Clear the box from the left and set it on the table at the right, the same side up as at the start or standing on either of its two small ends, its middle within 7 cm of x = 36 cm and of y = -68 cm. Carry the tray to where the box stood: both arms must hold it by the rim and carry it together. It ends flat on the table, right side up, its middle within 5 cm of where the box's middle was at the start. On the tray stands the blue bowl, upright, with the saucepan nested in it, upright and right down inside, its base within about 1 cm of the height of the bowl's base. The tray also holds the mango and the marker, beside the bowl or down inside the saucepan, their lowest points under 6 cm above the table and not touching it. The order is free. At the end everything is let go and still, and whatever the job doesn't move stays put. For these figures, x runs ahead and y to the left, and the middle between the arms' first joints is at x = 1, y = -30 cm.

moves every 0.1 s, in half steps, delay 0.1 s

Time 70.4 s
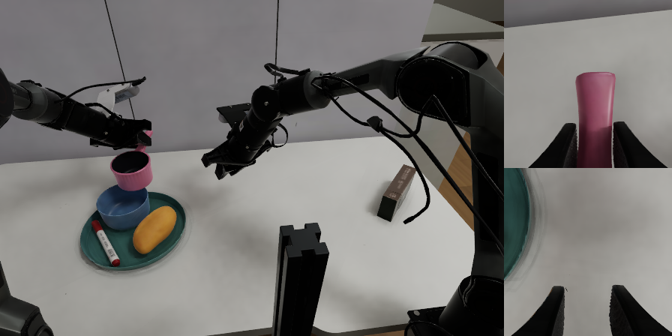C537 R484611391457587524575520562026 L434607416544570557590461479019

L514504451501532496490
L513504455499530496490
L515504456499530496490
L512506459496526497490
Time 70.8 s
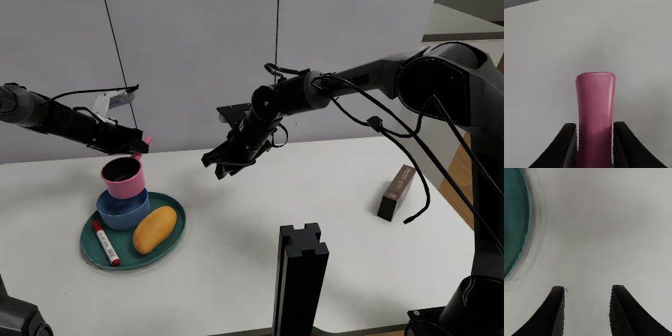C537 R484611391457587524575520562026 L435606409553569550585462463019

L509506469496518497490
L508506471496516497490
L508506471496516497490
L509506469496518497490
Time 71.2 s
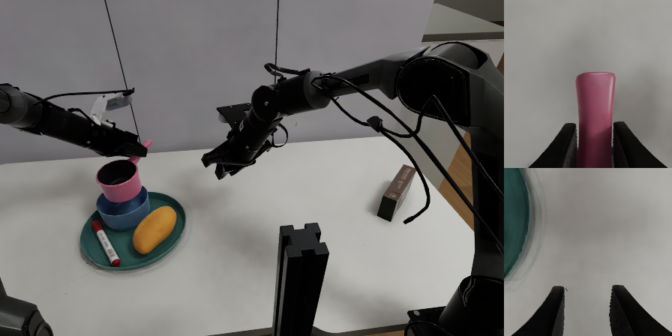C537 R484611391457587524575520562026 L435606406557568546581462455019

L509506469496518497490
L509506469496518497490
L510506475496514497490
L509506481497508495490
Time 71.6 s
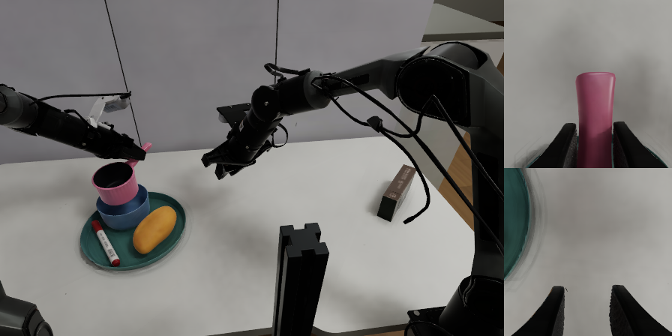C537 R484611391457587524575520562026 L435606403560568541578463449019

L508506485497506495490
L508506487497504495490
L508504489495504495490
L508504489495504495490
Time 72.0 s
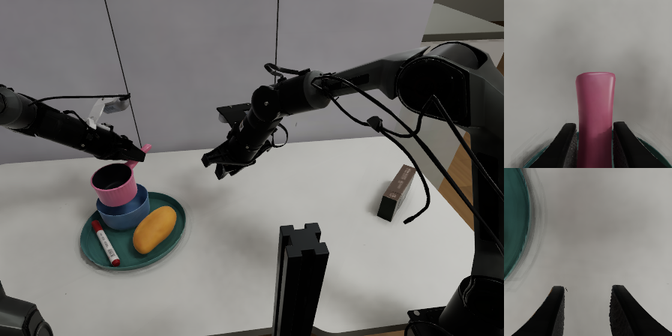C537 R484611391457587524575520562026 L435607402561568541577463448019

L507504491497502495490
L503504494
L503504496
hold
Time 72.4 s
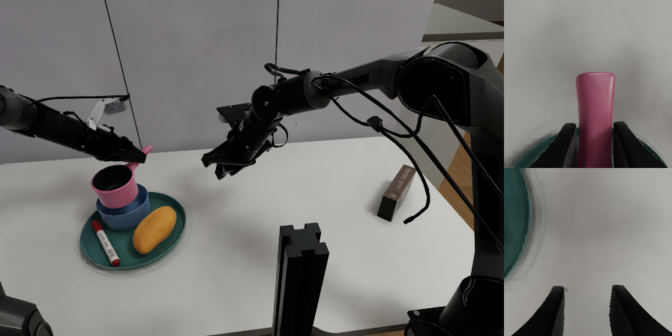C537 R484611391457587524575520562026 L436607401562568539576461447019

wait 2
L502524500
L500544502
L498540502
L495542505
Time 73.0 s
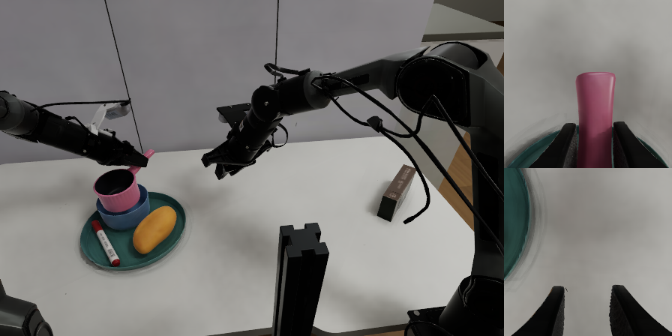C537 R484611391457587524575520562026 L437610400563567538575460447019

L495540507
L495540505
L495538505
L493532505
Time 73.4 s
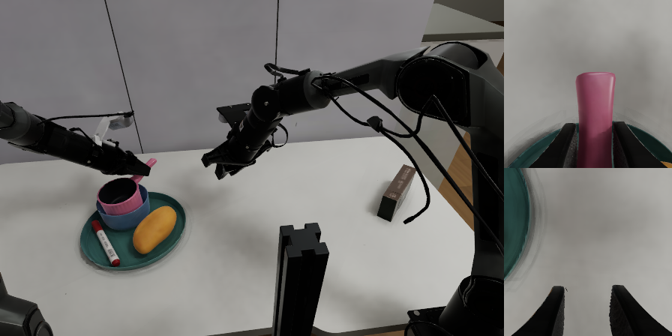C537 R484611391457587524575520563026 L437616400563567538575460447019

L495528503
L495524503
L495524503
L495524503
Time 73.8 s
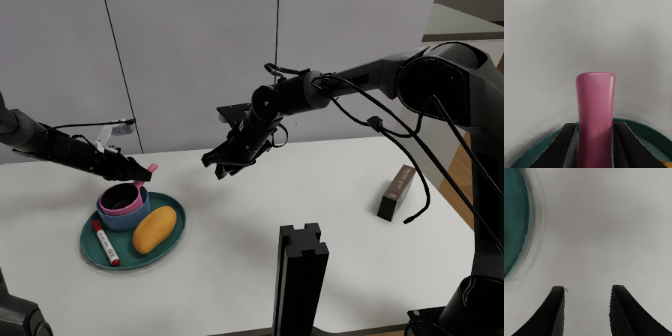C537 R484611391457587524575520563026 L437620400563567538575460447019

L495522503
L496516501
L496512501
L496508501
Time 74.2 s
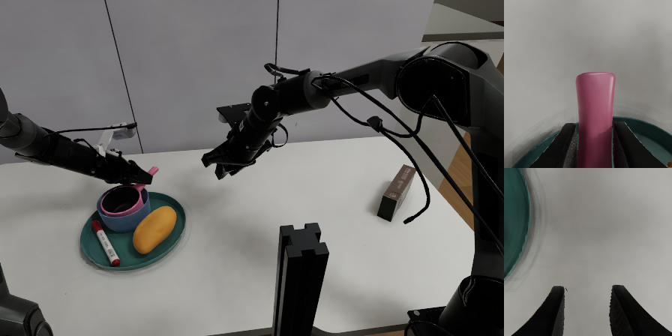C537 R484611391457587524575520563026 L437622400563567538575460447019

L496508501
L496508501500500502518
L494508501500500502518
L496508501500500502513
L496504501
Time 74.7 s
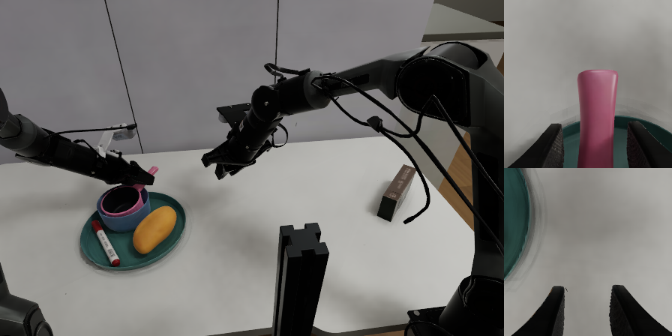C537 R484611391457587524575520563026 L437622400563567538575460447035

hold
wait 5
L487486494
L474472484
L463458476
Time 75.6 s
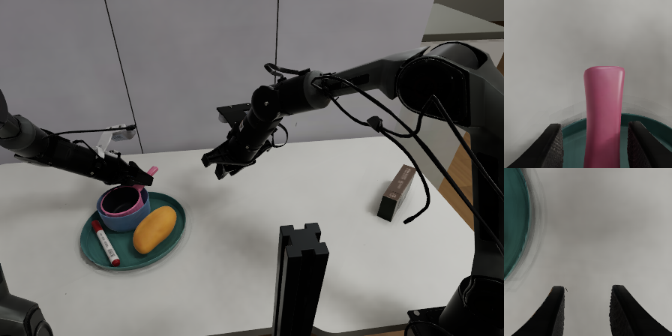C537 R484611391457587524575520563026 L435623400562568539575461447036

L462446470
L464440468
L466440469
L474444472498502498500
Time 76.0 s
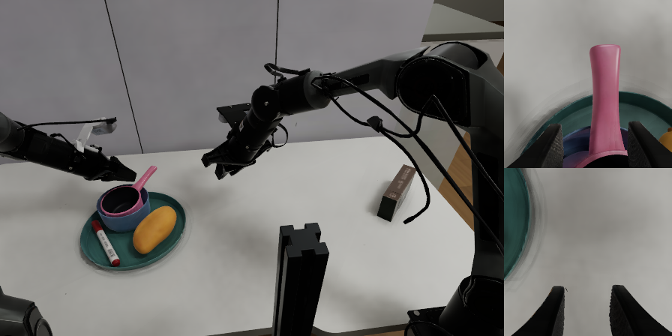C537 R484611391457587524575520563026 L427616396562568539576461447036

L481450477
L492464485
L499476492
L505484495
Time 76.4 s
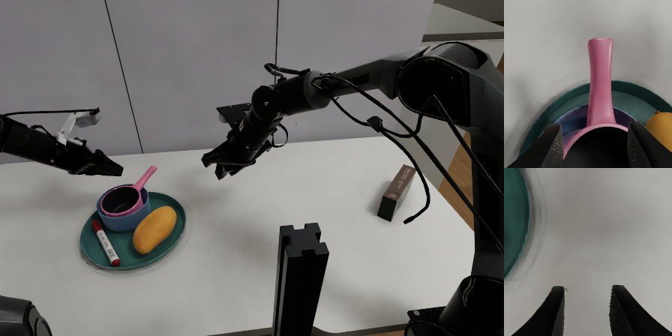C537 R484611391457587524575520563026 L423610393562568539576461448036

L507486497
L507486497
L507486497
L505488497
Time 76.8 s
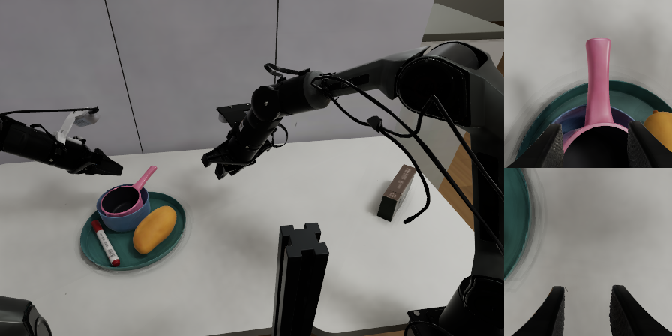C537 R484611391457587524575520563026 L423610393562568539575461447036

L502494498
hold
hold
hold
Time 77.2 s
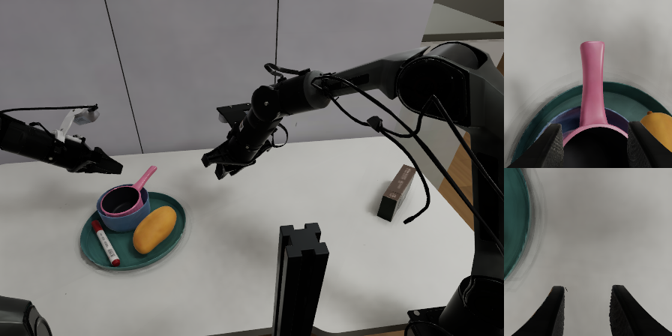C537 R484611391457587524575520563026 L424608393563568538575460447036

hold
hold
hold
hold
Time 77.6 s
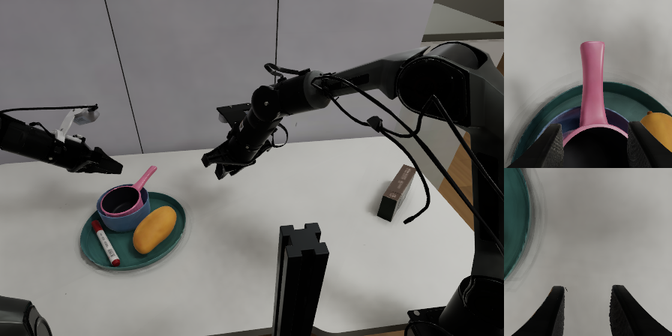C537 R484611391457587524575520563026 L424608393563568538575460447036

hold
hold
hold
hold
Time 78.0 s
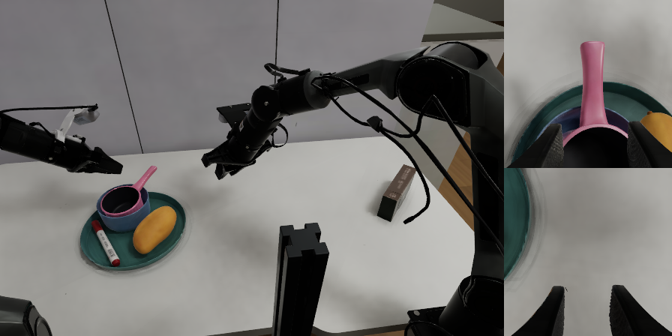C537 R484611391457587524575520563026 L424608393563568538575460447036

hold
hold
hold
hold
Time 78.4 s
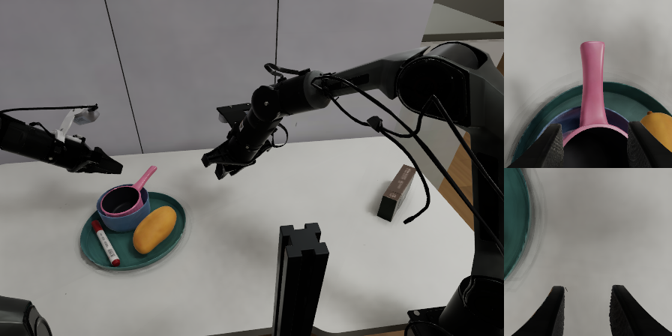C537 R484611391457587524575520563026 L424608393563568538575460447036

done
